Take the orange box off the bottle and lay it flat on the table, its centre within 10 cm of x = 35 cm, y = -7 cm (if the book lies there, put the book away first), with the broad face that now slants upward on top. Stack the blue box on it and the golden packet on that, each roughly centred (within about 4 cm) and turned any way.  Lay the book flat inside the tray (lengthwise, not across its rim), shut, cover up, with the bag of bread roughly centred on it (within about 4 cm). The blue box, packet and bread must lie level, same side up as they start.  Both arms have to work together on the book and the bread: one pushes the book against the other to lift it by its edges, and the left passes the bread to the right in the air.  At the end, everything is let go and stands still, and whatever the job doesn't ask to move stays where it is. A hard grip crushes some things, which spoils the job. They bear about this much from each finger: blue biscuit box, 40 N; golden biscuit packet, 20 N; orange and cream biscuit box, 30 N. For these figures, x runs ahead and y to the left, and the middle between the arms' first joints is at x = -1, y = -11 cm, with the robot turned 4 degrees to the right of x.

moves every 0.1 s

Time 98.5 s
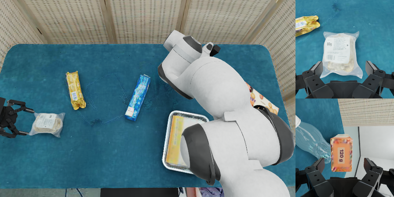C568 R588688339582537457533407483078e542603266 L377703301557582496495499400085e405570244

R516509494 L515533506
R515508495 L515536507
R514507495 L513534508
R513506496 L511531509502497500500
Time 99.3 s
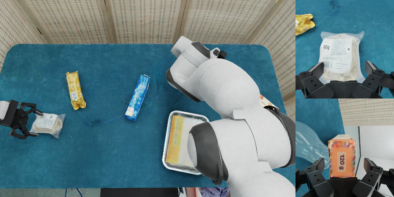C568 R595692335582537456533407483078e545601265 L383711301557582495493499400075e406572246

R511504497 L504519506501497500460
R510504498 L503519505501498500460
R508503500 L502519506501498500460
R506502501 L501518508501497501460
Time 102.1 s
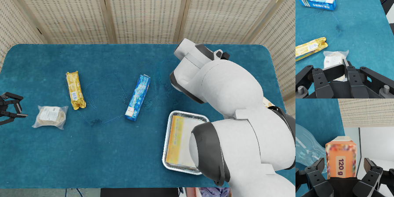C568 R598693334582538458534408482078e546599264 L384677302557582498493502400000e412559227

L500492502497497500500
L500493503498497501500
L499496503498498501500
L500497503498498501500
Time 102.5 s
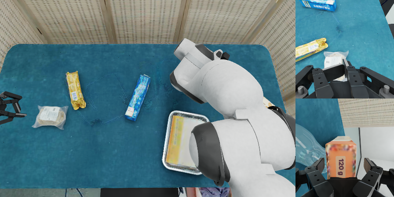C568 R598693334582538458534408482078e546599264 L384675302557582498494502400000e413558226

L500498503498498500500
L500499503498498500500
L500499503498498500500
L500499503498498500500
L500499503498498500500
L500499503498498500500
L500499503
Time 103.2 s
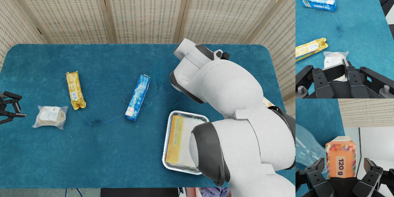C568 R598693334582538458534408482078e546599264 L384675302557582498494501400000e413558226

L500499503
L499499503
L498499503
L498500502
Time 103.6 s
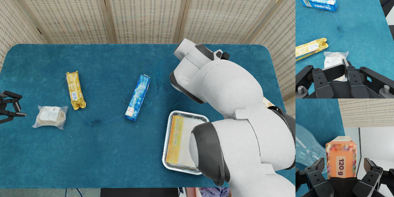C568 R598693334582538458534407482078e546599264 L384674302557582497495500400000e413558227

L498500501
hold
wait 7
L494507504499500500540
L489513508499500500540
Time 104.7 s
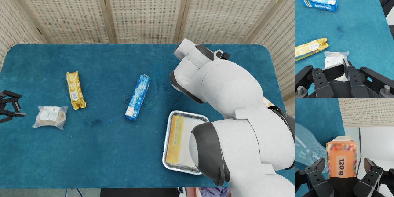C568 R598694334582538458534408482078e546599265 L383674302557582498495500400008e412559227

L480523514499500500540
L473532519499500500540
L470537522500501499540
L475544522501501499540
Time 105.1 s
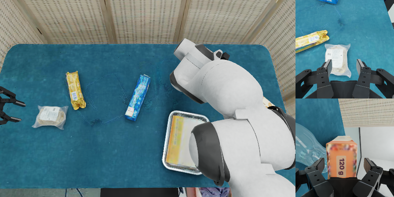C568 R598694334582538458534408482078e546599265 L377681305555583495496497400056e410563234

L482545521502501498535
L490543519503500497524
L494533518505500497512
L499527516506500498500
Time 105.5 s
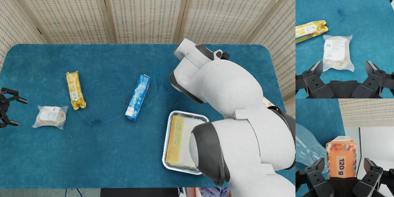C568 R598693334582538458534408482078e546599265 L374692308556582492494494400085e406570243

L502522513506499498500
L504518512506499498500
L505516510506499498500
L504516509506499498500
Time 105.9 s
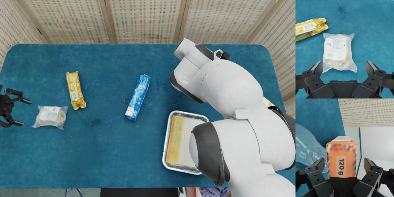C568 R598693334582538458534408482078e546599265 L375696309556582492493494400085e405572245

L504516509506498499500
L504516508506498499500
L504515507506498499500
L505515506506499498500
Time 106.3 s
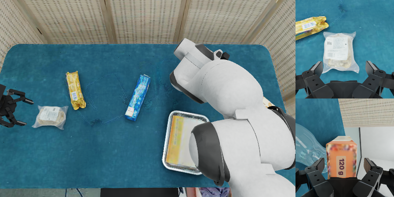C568 R598693334582538458534408482078e546599265 L376699310556583492493495400085e405573247

L504512505506499498500
L504510505506498498500
L503508506506498498500
L502506506506498499500
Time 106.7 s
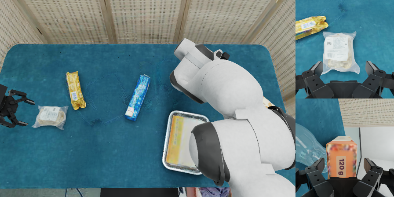C568 R598693334582538458534408482078e546599265 L376700310556582492493495400085e405573247

L502506505506498499500
L502506505506498499500
L503506505505498498500
L503506505505498498500
L503506505505498498500
L503506505505498498500
L503506505505498498500
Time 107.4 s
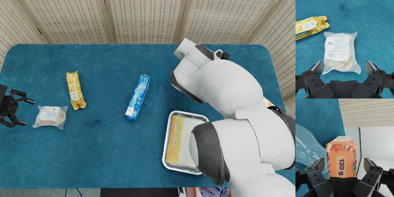C568 R598693334582538458534408482078e546599265 L376700310557582493494496400085e405573247

L502506503505499499500
L501504501503499500500
hold
hold
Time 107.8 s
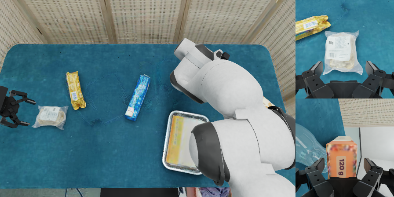C568 R598693334582538458534408482078e546599265 L376702311557582496495498400085e404573247

hold
hold
hold
hold
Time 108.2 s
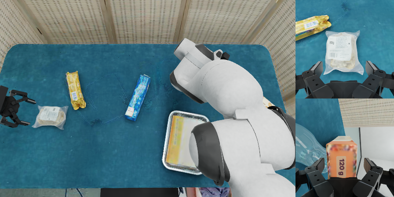C568 R598693334582538458534408482078e546599265 L376702311557582496495499400085e404574247

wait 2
L501500500
L502502500
L505507501
L507512502
L510518501
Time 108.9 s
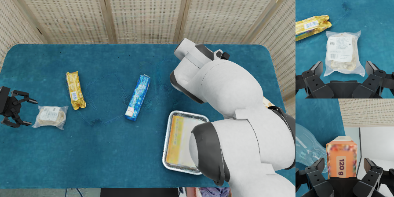C568 R598693334582538458534408482078e546599265 L378703311557582497495500400085e405574247

L512523501
L509520500
L508520500
L507518501
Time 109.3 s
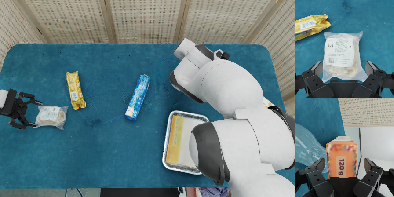C568 R598693334582538458534408482078e546599265 L381708311557582497495500400085e405575249

L507517501
L505514501
L505513501
L504513501
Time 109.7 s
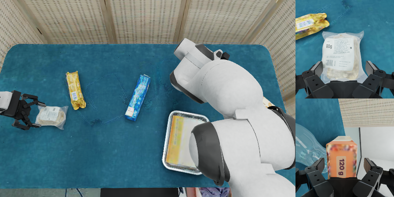C568 R598693334582538458534408482078e546599265 L383711311557582497496500400085e405576250

L505513502
L505512502
L505512502
L504512501
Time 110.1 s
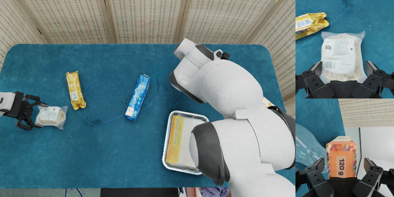C568 R598693334582538458534408482078e546599265 L385713311557582498496500400085e405576250

L503511501
L502509501
L501508502
L501506502
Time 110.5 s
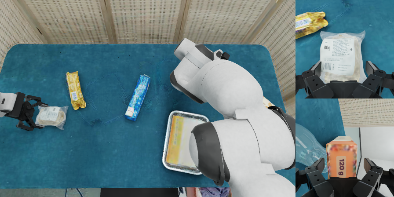C568 R598693334582538458534408482078e546599265 L385714311557582498496500400085e405577251

L500506502
L500506502
L500506502
L500506502
L500506502
L500505502
L499504502
L498502502
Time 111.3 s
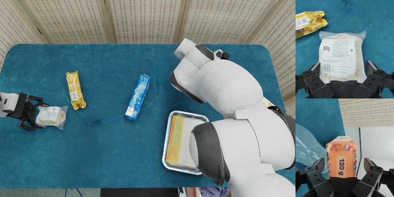C568 R598693334582538458534408482078e546599265 L386715311557582497495500400085e405577251

L497501502
L496500503
L497500503
L498500502
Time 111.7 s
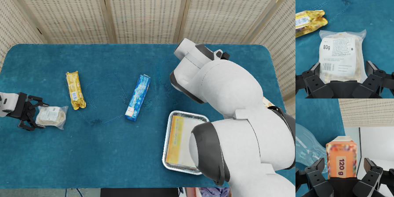C568 R598693334582538458534408482078e546599265 L386716311557582497495500400085e405577252

L499500502
hold
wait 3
L499500501500501499460
L500500501500501499460
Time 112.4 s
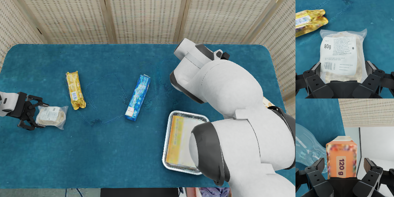C568 R598693334582538458534408482078e546599265 L385716311556583497495500400075e405578252

L500500500500501499460
L501499499500500499460
L502501498499500499460
L502501498499500499460
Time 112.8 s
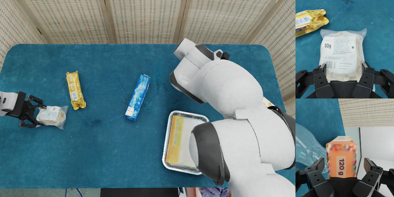C568 R598693334582538458534408482078e546599265 L385715312557582497495500400059e405578252

L502501498499500499460
L502501498
L502501498
L502501498
L502501498
L502501498
L502501499
L501501499
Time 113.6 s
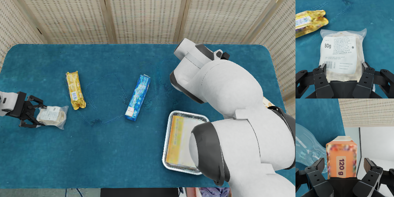C568 R598693334582538458534408482078e546599265 L385715311557582497495500400059e405578252

hold
L501500499
hold
L501495499
L501489499
L500475499
L500460500
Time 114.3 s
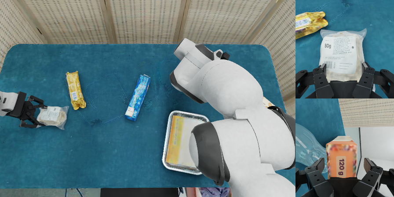C568 R598693334582538458534408482078e546599265 L386715311558581496494499400059e405577251

L498442500
L498427499
L498418496
L499415494500500503490
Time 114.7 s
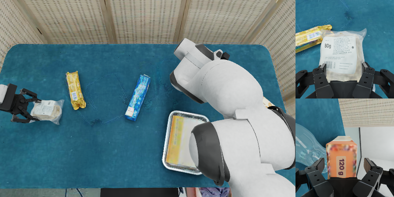C568 R598693334582538458534408482078e546599265 L385699314560580497495501400059e407571246

L499420491499500503490
L500427489499500504490
L500444488498501504490
L501459488498501504490
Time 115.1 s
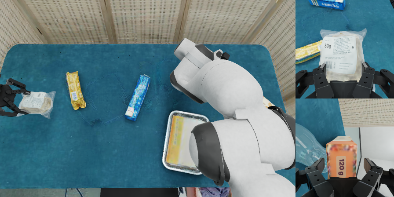C568 R598693334582538458534408482078e546599265 L385680314560580498495502400059e410564237

L501475488498500503490
L500485489498500503490
L499491488498500504490
L499492488498500504490
L499491489498500504490
L499491489498500504490
L499491489498500504490
L499491489498500504490
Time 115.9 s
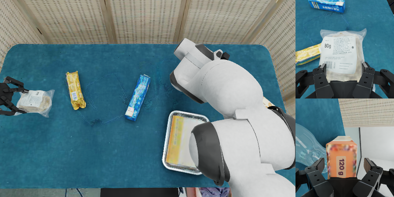C568 R598693334582538458534408482078e546599265 L386677314560580498495501400059e411563235

L499491489498500504490
L499491491499500503490
L500492493
L500495496
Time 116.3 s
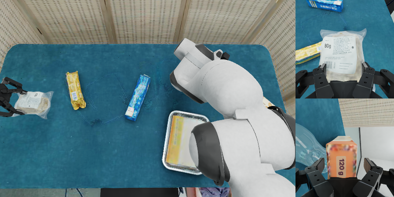C568 R598693334582538458534408482078e546599265 L385675312558582497494500400059e411562233

L500498497
hold
hold
hold
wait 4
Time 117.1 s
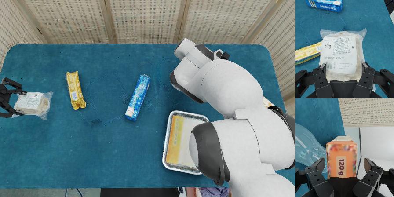C568 R598693334582538458534408482078e546599265 L385675311558582497494500400059e412561232

hold
hold
hold
hold
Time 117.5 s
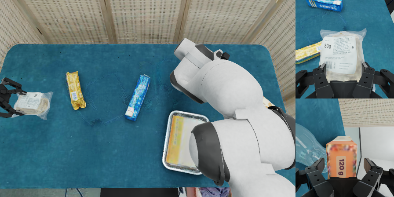C568 R598693334582538458534408482078e546599265 L385675311557582497495500400059e412561232

R500500500500501500473
R500500500500501500473
R500500500500501500475
R500501500500500500490
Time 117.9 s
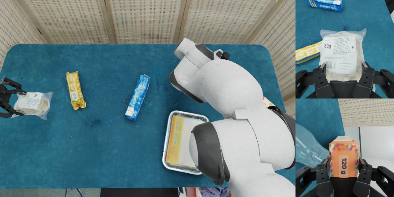C568 R598693334582538457534408482052e546600265 L385675311557582497495500400059e412561232

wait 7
R500497500
R500494500
R500481500
R500468500
R499450498500501500500
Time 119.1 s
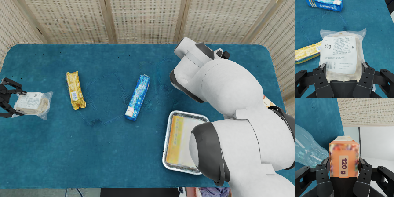C568 R598691335582538457534407482052e546598264 L385675311557582497495500400059e412561232

R497436495500501501500
R485436482502506505500
R474442467504511509500
R467454458505514510500
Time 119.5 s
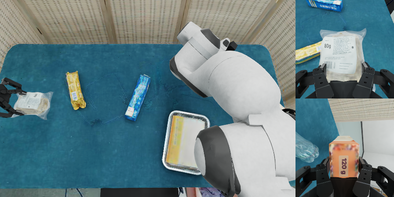C568 R594675332576543451537410478052e546590260 L385675311557582497495500400059e412561232

R466462455504514509500
R468469456504514508500
R478478464504510505500
R478481465504511504500
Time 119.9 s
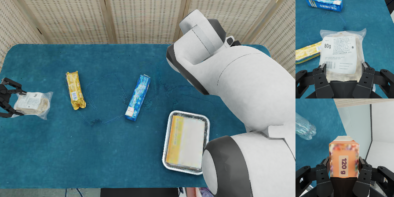C568 R584667322564552443543414470052e547581253 L385675311557582497495500400059e412561232

R475482463504513504500
R470481460504515505500
R477483468504511504500
R476483468504512503500
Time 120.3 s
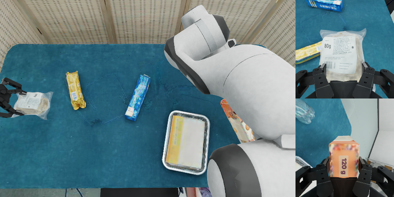C568 R576664315553557437544418463052e547577250 L385675311557582497495500400059e412561232

R473484465504514504500
R468485461503517504500
R465486460503518504500
R464487460503519504500
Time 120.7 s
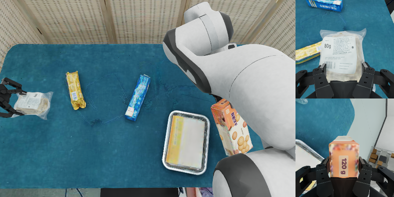C568 R565661306539561430542421455052e547573246 L385675311557582497495500400059e412561232

R465488462503519503500
R465489462502519503500
R464490462501520503500
R466491464501519502500
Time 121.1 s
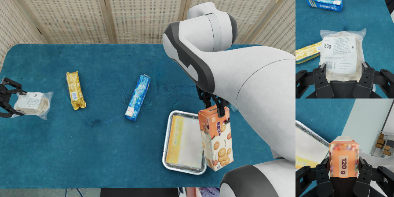C568 R553659298521563425537424447052e548569242 L385675311557582497495500400059e412561232

R465493465500520502500
R463494466500521502500
R467495468499520501500
R466496469499521501500
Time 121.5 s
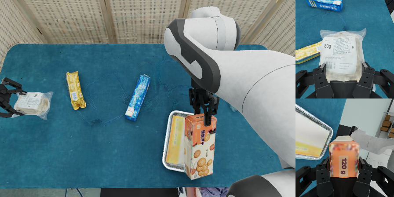C568 R541658292504562422529424442052e549567238 L385675311557582497495500400059e412561232

R463498470498522501500
R468499473499519501500
R466501474499521500500
R463503475498523500500
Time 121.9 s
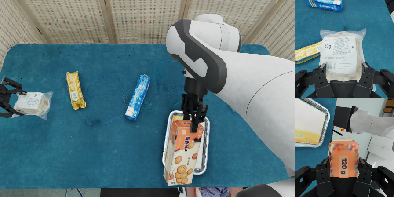C568 R530659286487559420520423440052e549565236 L385675311557582497495500400059e412561232

R469502477498520500500
R468503478497521499500
R464505478496523499500
R472504482497519499500
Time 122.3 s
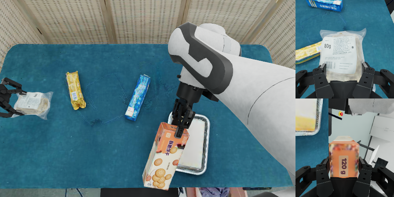C568 R519660283470555422510420440052e549563234 L385675311557582497495500400059e412561232

R471505482496521499500
R467506482495524499500
R462508484493527499500
R462510484491528499500
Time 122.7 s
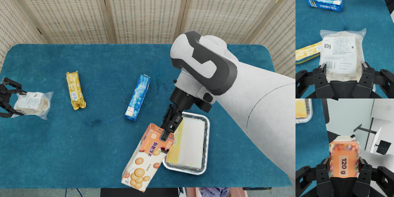C568 R508663281453549427499417444052e550562232 L385675311557582497495500400059e412561232

R463512485490528499500
R465514487489529499500
R467516490488528499500
R470517491488528498500
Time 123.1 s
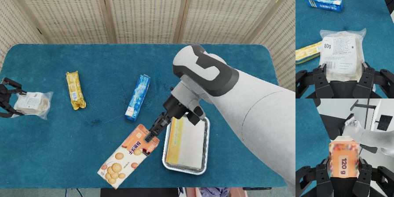C568 R496668280433541438487411456052e550562232 L385675311557582497495500400059e412561232

R474519494487526498500
R478520495488524498500
R483518496489520499500
R486517497490517499500
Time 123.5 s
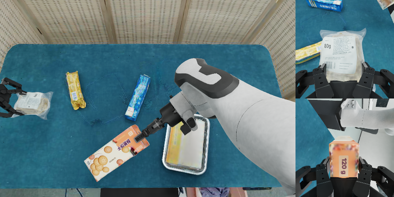C568 R489673280420534450479407469052e549563233 L385675311557582497495500400059e412561232

R489514498490515499500
R490512499491514499500
R492510499491512499500
R494508498493510498500
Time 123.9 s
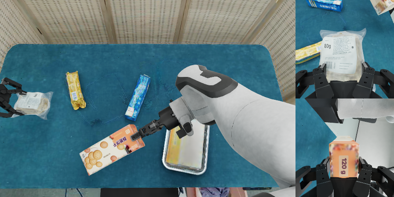C568 R486676282415530458477405479052e549564234 L385675311557582497495500400059e412561232

R494507497493510498500
R494507498492511499500
R494506497492511499500
R496506496494508499500
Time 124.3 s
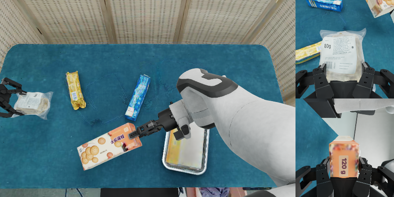C568 R484678283411528463476404485052e549564235 L385675311557582497495500400059e412561232

R498505495495505498500
R500503494497504498500
R500502495497503498500
R500501494497503498500
R500501494497503498500
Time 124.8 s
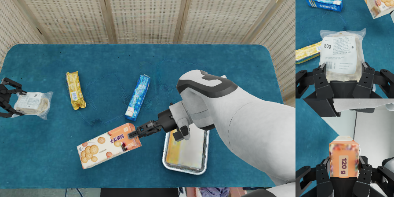C568 R483678283411527465476404487052e549564235 L385675311557582497495500400059e412561232

R500501494497503498500
R500501494498503499500
R500501494498502499500
R500501494498502499500
R501501494498502498500
R501502494498502498500
R501502494498502498500
R501501494498502498500
R501501494498502499500
R501506494498502499500
R501511494497502499500
R501523494497502500500
R501534494497502501500
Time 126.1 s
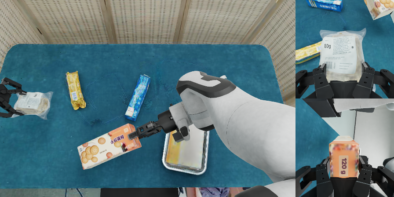C568 R484681282411527465475404489052e548566237 L385675311557582497495500400059e412561232

R501543496498502503500
R500548498498502504500
R500544500498501503500
R499539502498501503500
